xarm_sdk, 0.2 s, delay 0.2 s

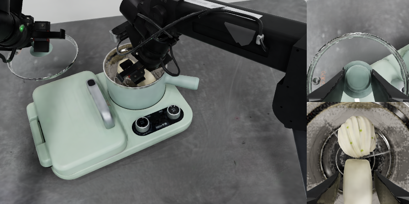R 427 -23 119, 30 20 -93, 55 -84 0, 44. L 461 195 225, 61 -14 -78, -23 -97 0, 30. Camera -41 33 620, 60 -11 -79, -18 -98 0
right.set_servo_cartesian([427.2, -22.8, 118.5, -180.0, -21.1, 33.2])
right.set_gripper_position(403)
left.set_servo_cartesian([460.9, 195.5, 224.7, 179.8, -38.9, -12.9])
left.set_gripper_position(280)

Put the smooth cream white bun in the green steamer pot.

right.set_servo_cartesian([428.1, -22.2, 158.3, -179.9, -22.1, 33.2])
right.set_gripper_position(405)
left.set_servo_cartesian([460.9, 195.5, 224.6, 179.8, -38.9, -12.9])
left.set_gripper_position(0)
